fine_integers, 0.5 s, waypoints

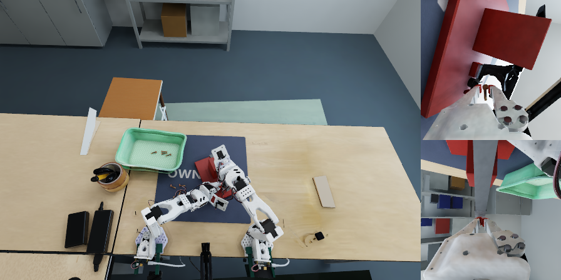R 243 -27 160, 77 47 -44, -53 85 -2, 0. L 190 -53 59, 54 -72 -44, 44 -20 87, 9. Camera -103 -3 871, 52 -1 -85, 2 -100 2
24306,-2680,15968,-5767,19618,3282,0,19009,-5344,5935,18372,8687,2578,937

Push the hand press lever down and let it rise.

24643,-2809,13900,-5784,19692,3260,0,19008,-5342,5931,18376,8690,2577,0
